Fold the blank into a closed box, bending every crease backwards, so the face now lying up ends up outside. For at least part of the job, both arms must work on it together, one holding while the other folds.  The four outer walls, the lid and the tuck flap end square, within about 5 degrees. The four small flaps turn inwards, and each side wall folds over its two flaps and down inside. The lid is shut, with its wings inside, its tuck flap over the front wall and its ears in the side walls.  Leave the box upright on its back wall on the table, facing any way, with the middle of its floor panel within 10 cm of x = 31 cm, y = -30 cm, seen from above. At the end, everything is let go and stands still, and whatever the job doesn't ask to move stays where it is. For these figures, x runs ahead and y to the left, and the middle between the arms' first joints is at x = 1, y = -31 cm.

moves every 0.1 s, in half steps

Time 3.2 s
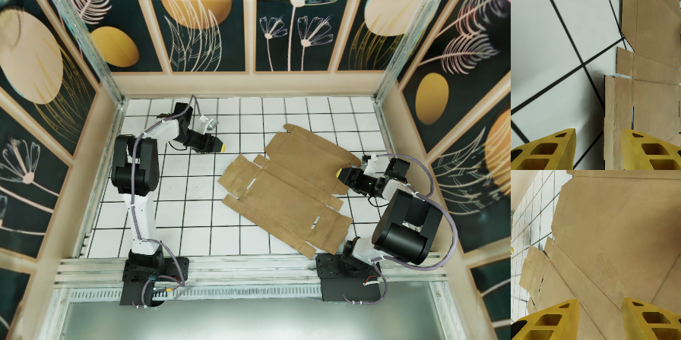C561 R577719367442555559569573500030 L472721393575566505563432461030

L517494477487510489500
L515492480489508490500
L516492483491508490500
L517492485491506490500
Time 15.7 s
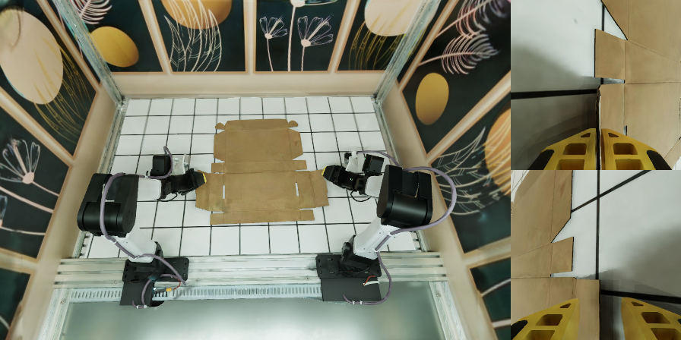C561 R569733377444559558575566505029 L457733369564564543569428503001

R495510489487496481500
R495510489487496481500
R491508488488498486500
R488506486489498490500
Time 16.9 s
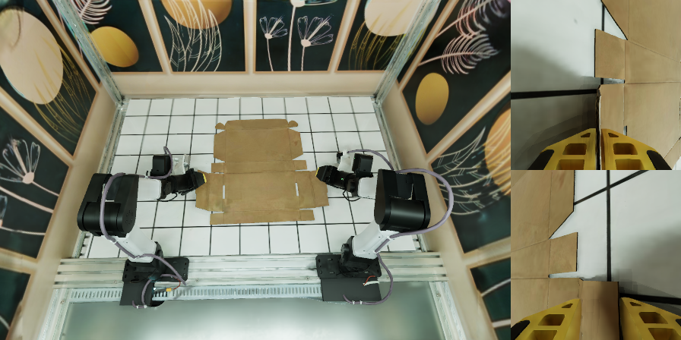C561 R564734377449563559579561504026 L457733369564564543569428503001

R481488488499504529492
R481488488496500532492
R483488492496498526492
R488488495499498519492
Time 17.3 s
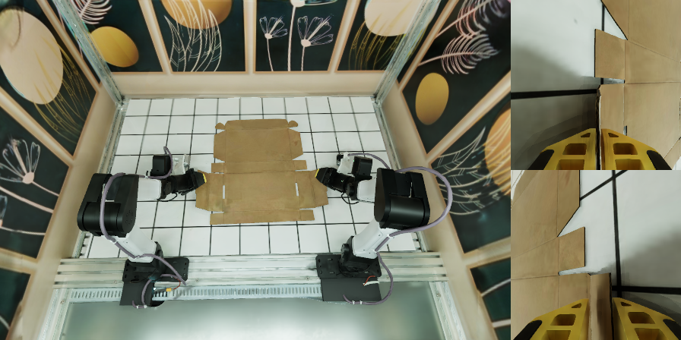C561 R562734376444559559573568501014 L457733369564564543569428503001

R493488496500498515493
R494486500503498512495
R496484501502498510495
R497482503504498507495
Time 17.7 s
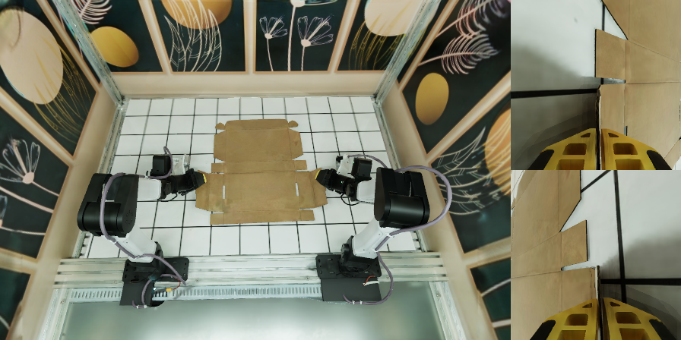C561 R560735375442558557570571500002 L457733369564564543569428503001

R500484506505498505500
R502486508
R501486506
R502488508
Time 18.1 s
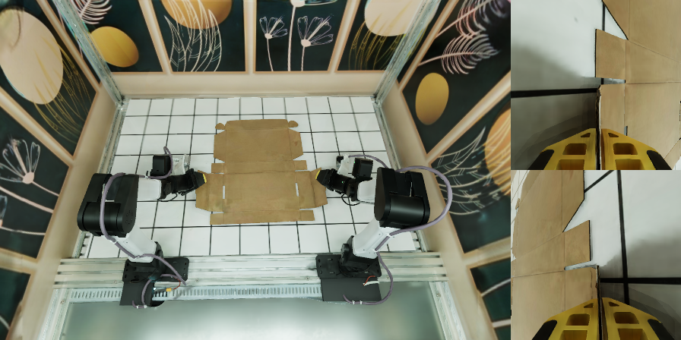C561 R560734374441557557569572500001 L457733369564564543569428503001

R502490508
R502490508
R502490508
R502492508
R501492506
R502492508
R501492506
R501492506
R501492506
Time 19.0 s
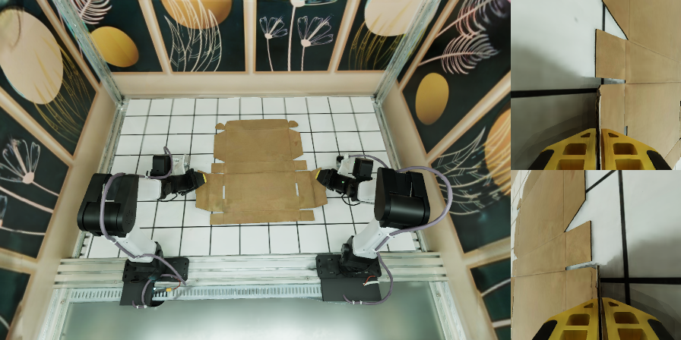C561 R560734374440556557569573501001 L457733369564564543569428503001

R501494506
R501494506
R501496506
R501496506
R501498506
R501498506
R501498506
R501498506
R503498503
R503500503
R503500503
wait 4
R502490501 L500496500
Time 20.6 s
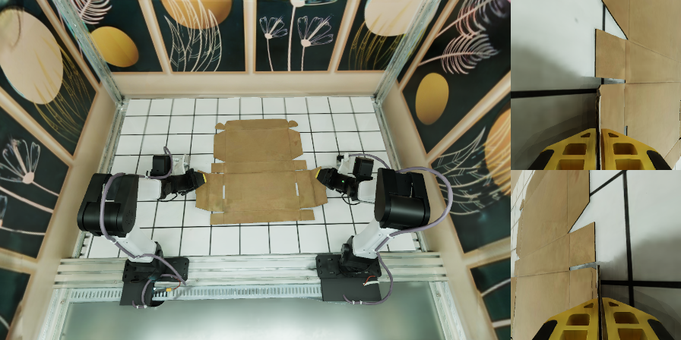C561 R560733375440555558569573502001 L457733369564564543569428503001

R504480501 L502494500500496500500
R506456499500502502500 L504488501
R508438498499502504500 L506480500
R509424496498502507500 L508474500
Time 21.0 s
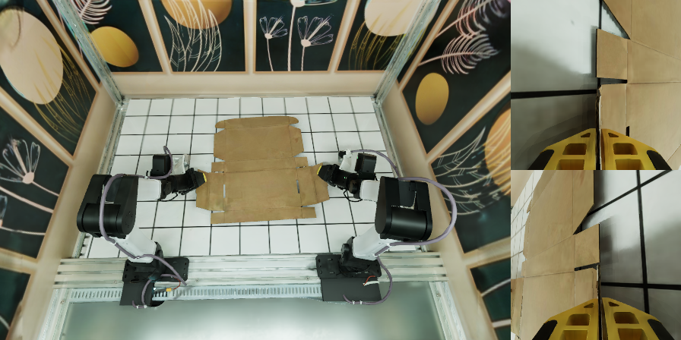C561 R560725376440554559568573504001 L457732369564563544569428503001

R511418493496502509500 L512472499500496500500
R510444489492502508500 L509480496
R509448485490502509500 L511482493
R508446483488502509500 L515482492494498500500
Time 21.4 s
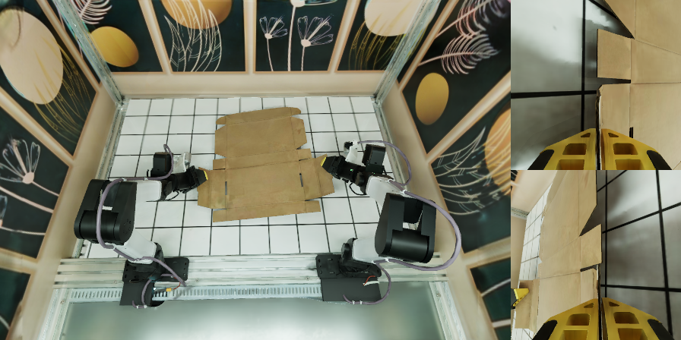C561 R561712376438551559566575505001 L459728369565562545568427503001

R509454485490502509500 L513482495
R509444487492502508500 L516480498
R511438487492502510500 L520480499
R510448489492502510500 L517482502
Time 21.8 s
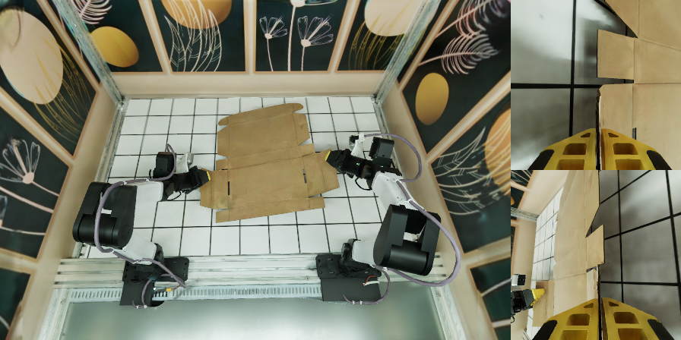C561 R562702376437550559564577503001 L462727368565562544567426504001

R511438487494502510500 L522482505500500500500
R511434487493500512500 L528486503
R510444489494500510500 L524488504
R510436489497500511500 L531486507504498501500
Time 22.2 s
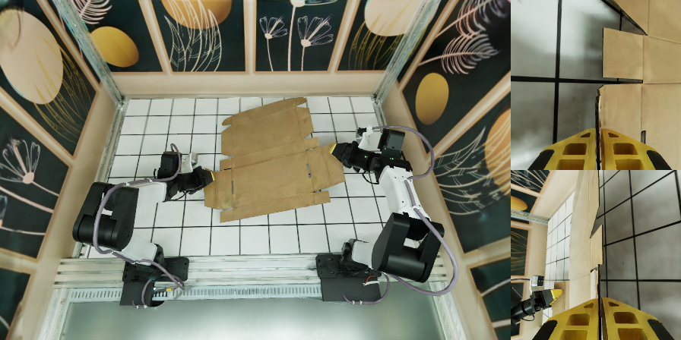C561 R563692375435548558560580501001 L466727367566563542567426506001

R510430489497500511500 L535486509506500499500
R510438491499500511500 L532484512508498500500
R510432489499500511500 L539486515508498500500
R510430489499500513500 L547488513508500500500
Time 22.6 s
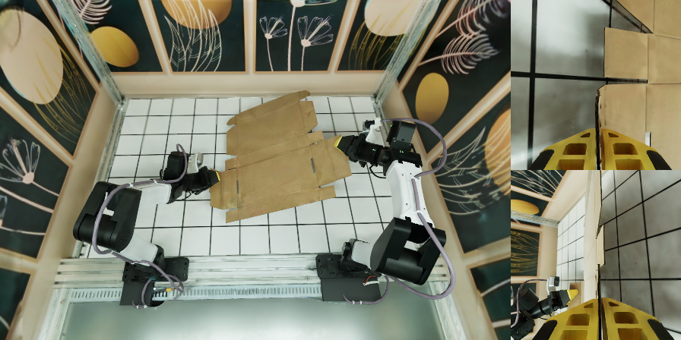C561 R565681375433546559557582500001 L471726366566562542566425506001

R508440490499500511500 L539490515508498500500
R508436490499498513500 L548490517508498500500
R510430489498498515500 L558492516508500500500
R508440492497498513500 L550492518508498500500
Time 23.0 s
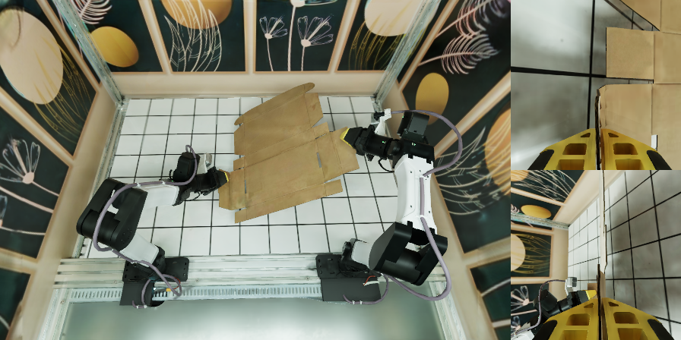C561 R566669374432543560554584500001 L479725366567561542565424506001

R509436494498498515500 L559492520508498500500
R509436496496496517500 L568496516506498500500
R508452498496496516500 L558498516506498500500
R508450498496496517500 L564496517506496500500
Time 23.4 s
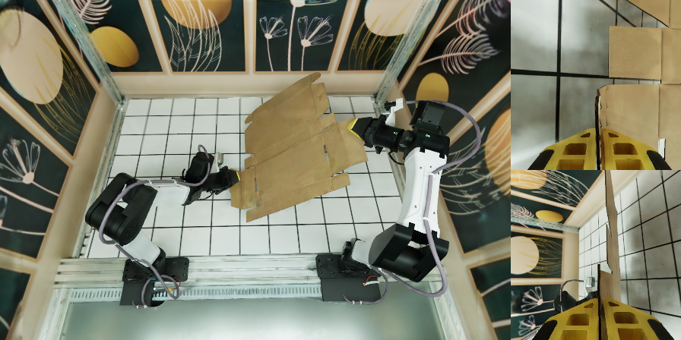C561 R568658373431540561550586500001 L489725366569560541564423505001

R507450496496496517500 L570496515506496500500
R508456498498494517500 L564496517506496500500
R506456499498494517500 L567494518508496500500
R506456499499494519500 L572494517508496498500
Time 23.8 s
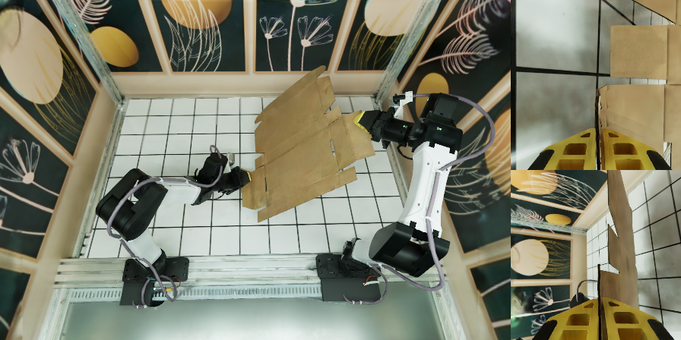C561 R569649373430538561547588499001 L499725366569560540564423505001

R504466499498494517500 L564496517508496500500
R504466499499494519500 L570494515508496498500
R504464499497492521500 L574492516508494498500
R504470501499492519500 L566492516508496498500
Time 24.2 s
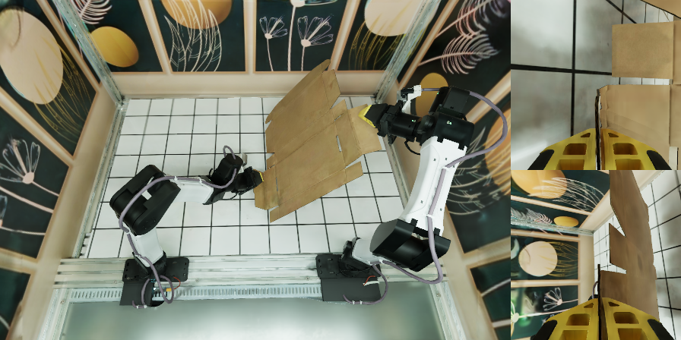C561 R571642372429535562543590498001 L510725366570559540563423504001

R504470499499492519500 L572492517508494498500
R503472497499492521500 L578492515508496498500
R502478500499492519500 L570494515508494498500
R502484500497492521500 L572498515508494498500
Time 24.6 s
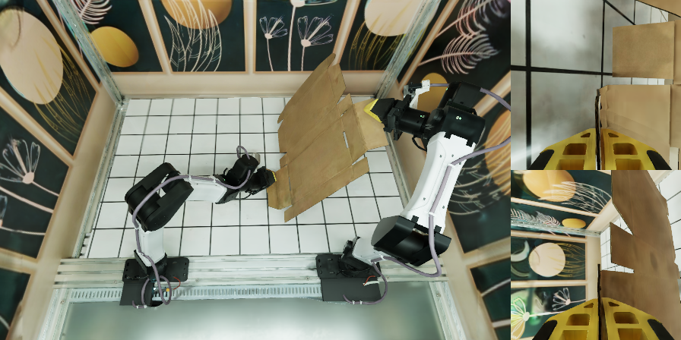C561 R572637372429532562540592499001 L521725366571558540562422504001

R502488500497492521500 L578504513506494499500
R502492501497492519500 L568502514506496499500
R502494500497492521500 L573504512506494499500
R502496500497490521500 L575508512506494499500
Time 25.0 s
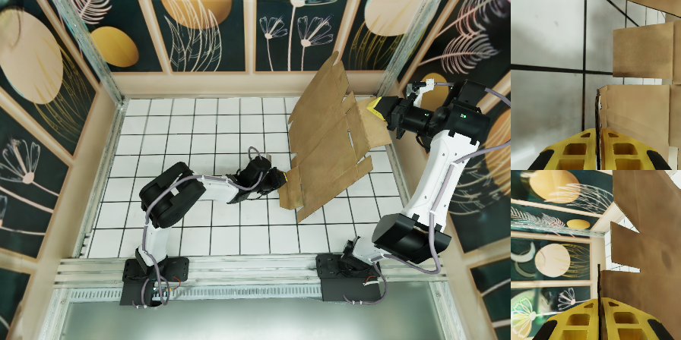C561 R573635372428529563537593499001 L531726366571557540561421503001

R500500500497490521500 L567508512506494500500
R500502500498490523500 L571512511506494500500
R500502498498492523500 L575512510506494500500
R500504498498492523500 L567510510506496500500
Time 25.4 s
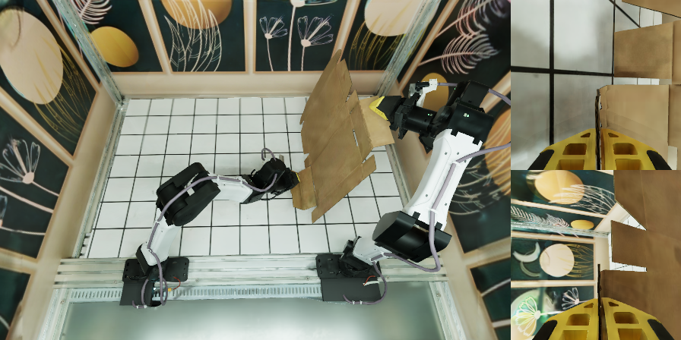C561 R574634371427527563534594499001 L543728367572556541560420503001

R500508498496492524500 L567514505504496501500
R500512500496492524500 L565514504504496501500
R500514500496492526500 L567516505504496501500
R500516500496490526500 L561516503504496501500
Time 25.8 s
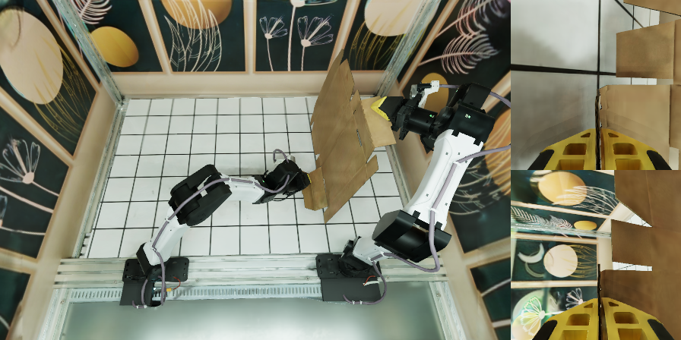C561 R575634371427525563531595499001 L552730367573556540560420503001

R498514499496490524500 L549514504504494501500
R495510497498490523500 L541510506505494503500
R496512499495490522500 L536510503505496503500
R498514499495492522500 L532510504505496503500
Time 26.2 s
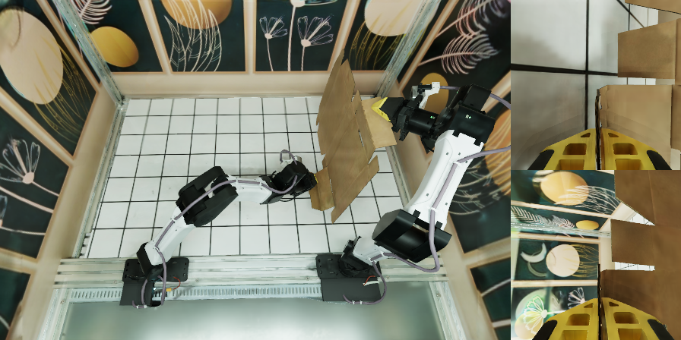C561 R575634371426524563530595500001 L558730367573555541560420503001

R496514501495492522500 L524512504
R496516501496492524500 L523512502
R496514501495492522500 L526512504
R496512499495492522500 L528508505
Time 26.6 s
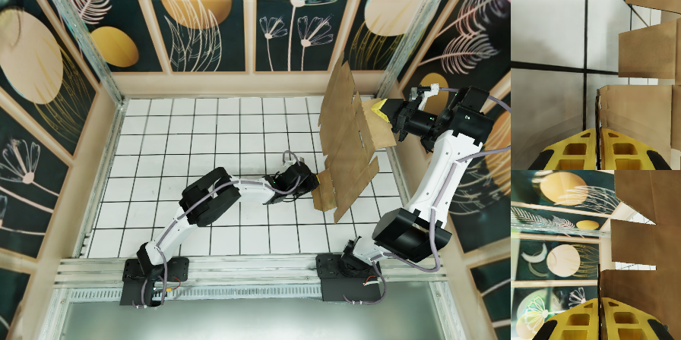C561 R576636371426523563529596499001 L560731367572556541560420503001

R495508497497492521500 L528506503504496499500
R495508497497492521500 L519504503504496501500
R493508498497492521500 L515506502504496501500
R493508498497492519500 L513506503504496501500
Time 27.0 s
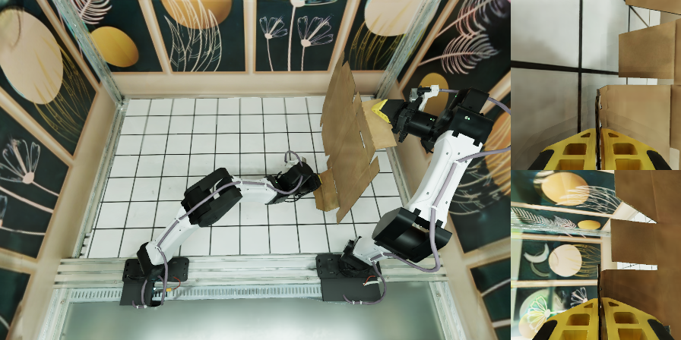C561 R576636371425522562527596499001 L561731367572556541560420503001

R493504498496492517500 L514504505
R493498496498494515500 L514504505
R493500498497494513500 L513504503
R495500497496496509500 L510506499
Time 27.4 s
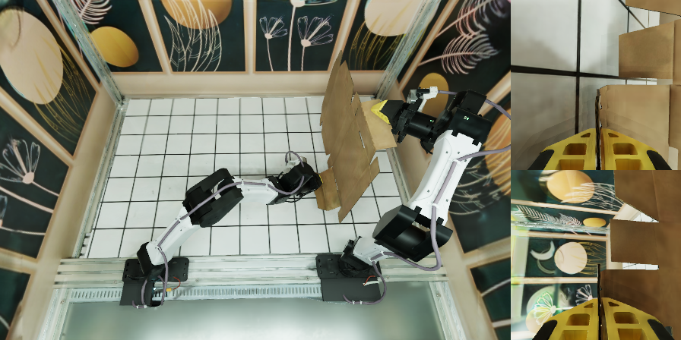C561 R576636371423518561523597501001 L562732368571555543560420504001

R496500499496498507500 L508504498
L506502499
L504498499
L504496499
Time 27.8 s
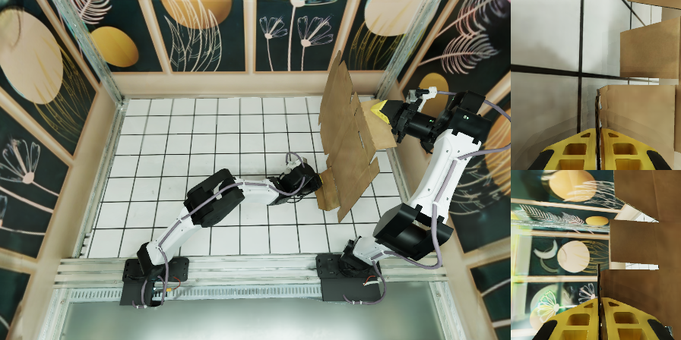C561 R576636371422516560521598501001 L563732368571556544560420504001

L502496500
L502496500
hold
hold
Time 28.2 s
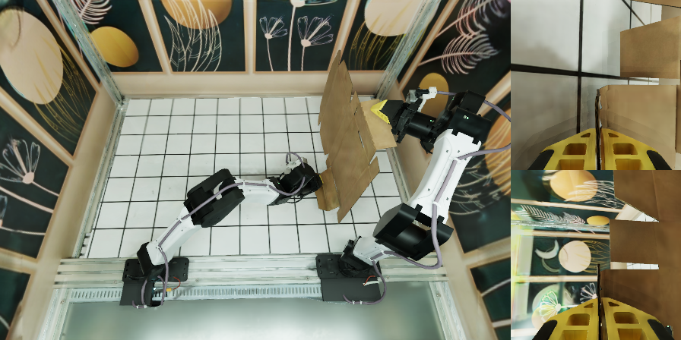C561 R575636371422516560520598500001 L563732368571556544560420504001

hold
hold
R500500498 L497498503502502500520
R498498499 L493498506502502500520
